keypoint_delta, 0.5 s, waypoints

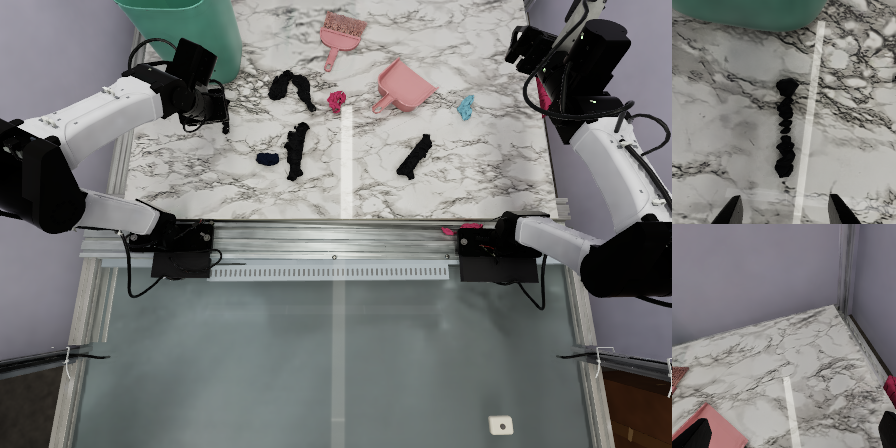R 410 560 519, 4 36 93, 97 22 -12, 94. L -293 721 452, -3 91 41, 99 -2 13, 49. Camera 812, 1 97 23, 100 -1 0

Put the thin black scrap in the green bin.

R500500500 L504498501491504492508502497
